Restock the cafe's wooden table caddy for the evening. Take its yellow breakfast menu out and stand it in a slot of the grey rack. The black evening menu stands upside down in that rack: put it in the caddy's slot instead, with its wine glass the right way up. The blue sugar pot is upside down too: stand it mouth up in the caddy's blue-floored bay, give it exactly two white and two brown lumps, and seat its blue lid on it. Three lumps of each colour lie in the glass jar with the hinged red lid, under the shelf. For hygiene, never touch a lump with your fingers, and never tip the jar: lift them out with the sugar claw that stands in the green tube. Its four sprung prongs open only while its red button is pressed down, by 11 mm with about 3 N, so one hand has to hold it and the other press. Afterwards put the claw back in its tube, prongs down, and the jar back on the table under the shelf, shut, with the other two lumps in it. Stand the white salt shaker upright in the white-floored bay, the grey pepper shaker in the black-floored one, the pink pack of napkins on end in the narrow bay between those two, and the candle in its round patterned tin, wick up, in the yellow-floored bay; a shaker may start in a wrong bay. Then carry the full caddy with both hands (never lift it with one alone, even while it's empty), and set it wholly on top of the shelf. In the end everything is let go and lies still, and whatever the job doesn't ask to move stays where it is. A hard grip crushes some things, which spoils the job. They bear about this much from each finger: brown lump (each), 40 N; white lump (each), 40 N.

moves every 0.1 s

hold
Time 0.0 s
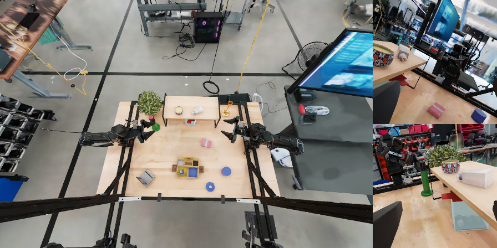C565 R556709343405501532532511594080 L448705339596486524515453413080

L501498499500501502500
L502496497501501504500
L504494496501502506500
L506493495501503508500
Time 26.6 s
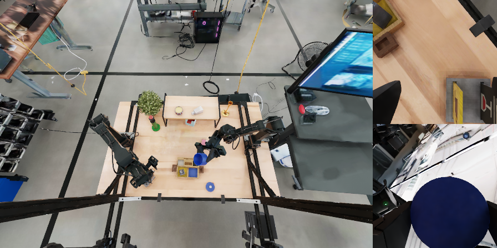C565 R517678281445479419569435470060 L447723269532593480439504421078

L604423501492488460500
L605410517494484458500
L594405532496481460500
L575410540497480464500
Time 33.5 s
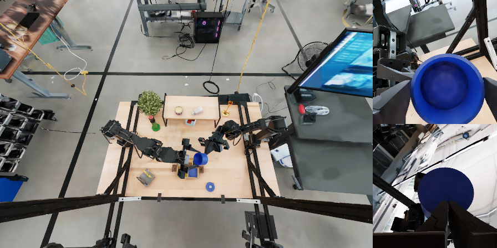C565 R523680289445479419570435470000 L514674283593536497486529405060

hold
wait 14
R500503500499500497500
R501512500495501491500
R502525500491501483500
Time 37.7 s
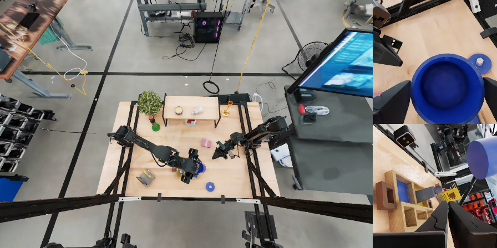C565 R539728293422511439468408524000 L517709277573567490470518406060

L479619491494499542490
L481575496496498528490
L491530499498499512490
L499505499
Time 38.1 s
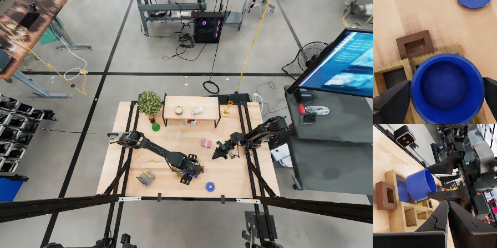C565 R539728293422511439468408524000 L510742275540591486469499405060

hold
hold
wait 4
L500504500
L501506500
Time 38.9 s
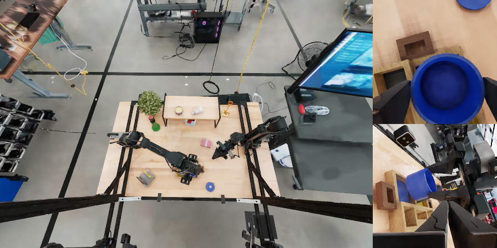C565 R539728293422511439468408524000 L510742275540591486469499405060

L501508500
L501505500
L500505501
L500506501
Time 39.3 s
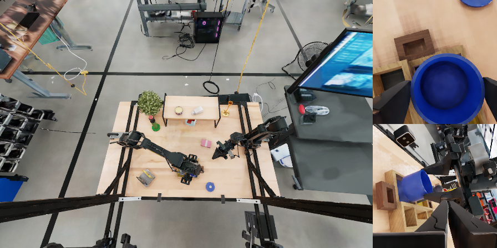C565 R539728293422511439468409524000 L511744275540591486469499405060

L500506500
L500504500
L500505500
L500506501
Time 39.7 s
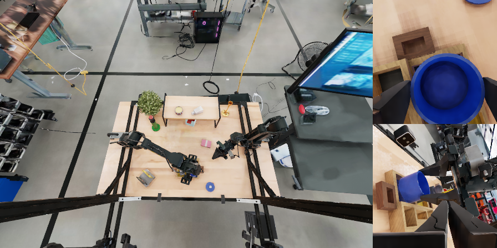C565 R539728293422511439468409524000 L510746276540591486469499405060

L500506500
L501505500
L501506500
L500505500
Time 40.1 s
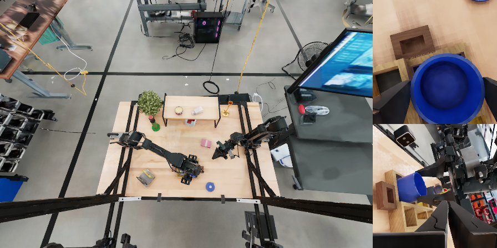C565 R539728293422511439468409524000 L511748275540591486469499405060

L499506500
L500505501
L500505500
L500505500
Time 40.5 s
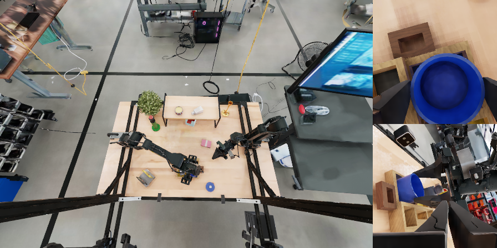C565 R539728293422511439468409524000 L511750275540591486469499405060

L500503500
hold
hold
hold
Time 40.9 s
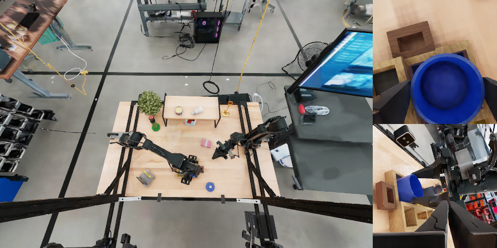C565 R539728293422511439468409524000 L511750276540591486469499405060

L500500500500500501515
L500501500500500501515
L500500501500500500512
hold
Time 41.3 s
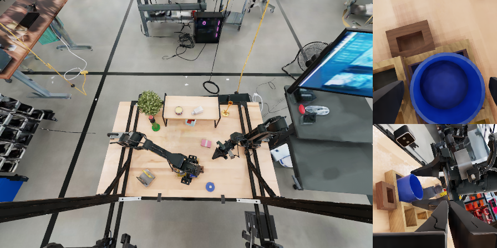C565 R539728293422511439468409524000 L510751276539591486469499405073

hold
hold
hold
L499494500
L498489501
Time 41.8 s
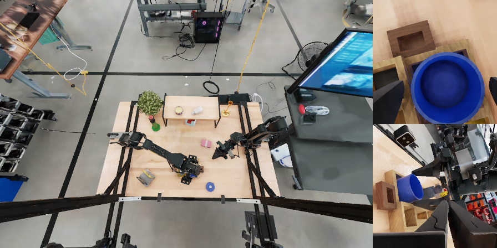C565 R539728293422511439468408524000 L510749276539591486469499405073

L497487501
L497487501
L497487501500500500506
L498486501500500500506
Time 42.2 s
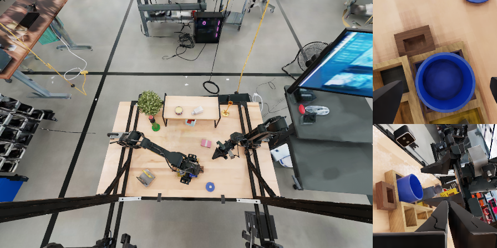C565 R539728293422511439468408524000 L509744276540591486469499405076

L499487500
L499486500
L499487500
L499486500
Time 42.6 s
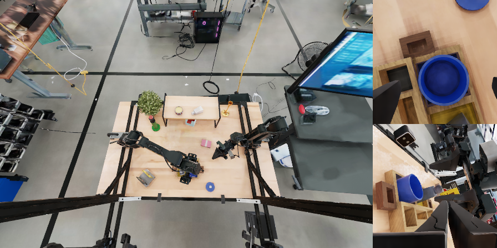C565 R539728293422511439468408524000 L509739276540591486469499405078

L499491500
L499497500
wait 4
L502501502500499500500
L506503507502497498500
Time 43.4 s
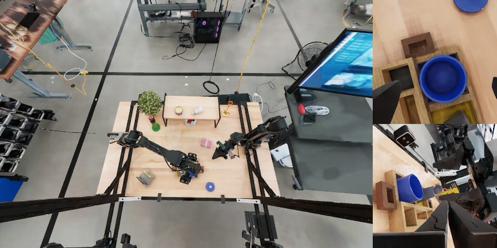C565 R539728293422511439468408524000 L510737276540591486469499405078

L512505512503495495500
L517507518504492492500
L521510526505488491500
L524510532506486489500
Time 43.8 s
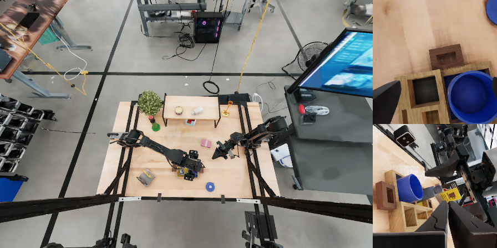C565 R539728293422511439468408524000 L516740284551586498482508402078

L524510538507484487500
L523509544507482485500
L520508548507480484500
L516506552508478483500
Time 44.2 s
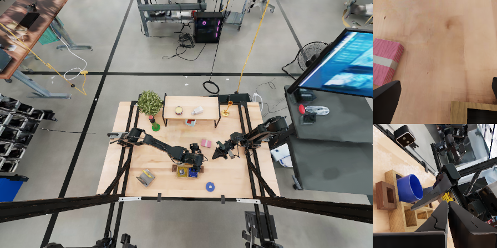C565 R539728293422511439468409524000 L525744302565573521509519402078

L510503555508476482500
L504502557507476482500
L497500558507475482500
L490498557507475482500
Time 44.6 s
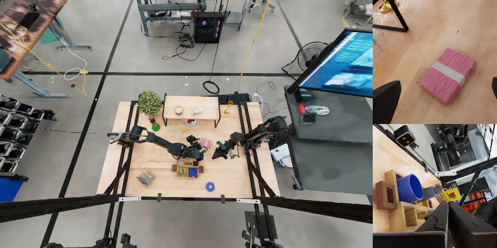C565 R539728293422511439468409524000 L526744321570554547541523412078

L483498555506475482500
L478497551506476482500
L473497548506476483500
L469496543505478485500
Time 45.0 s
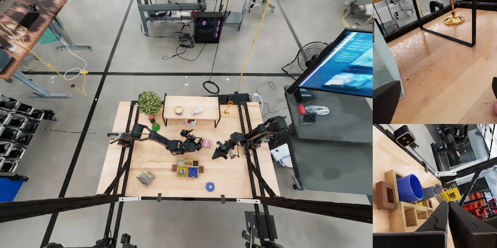C565 R539728293422511439468409524000 L516743344558530576576515436078

L468496537504479486500
L469497531503482487500
L472497525503484489500
L476499520502488492500
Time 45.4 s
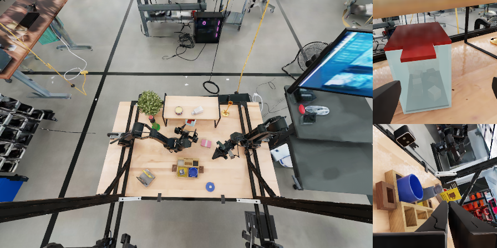C565 R539728293422511439468409524000 L505741355542517589590503457078

L482499513502491494500
L489500508501495496500
L496500504500498498500
L499501501
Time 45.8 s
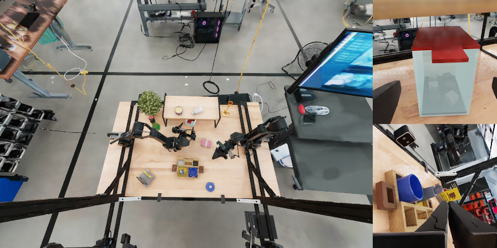C565 R539728293422511439468409524000 L501741358537514592593499462078

hold
hold
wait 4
L502501504500498500500
L506502508500497500500
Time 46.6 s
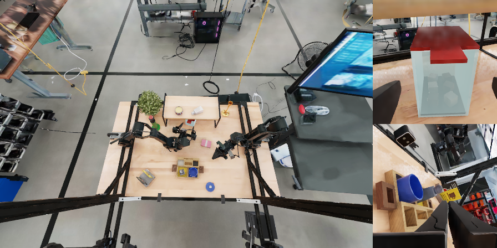C565 R539728293422511439468409524000 L502741359536514592593499464078

L506502511
L505502511500498500500
L503502507
L503500507
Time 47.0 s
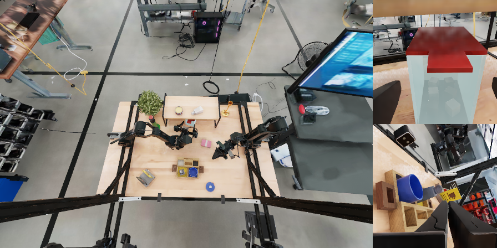C565 R539728293422511439468409524000 L504742362534514593594499466078

L503501508
L503502507
L503502507
L503501507
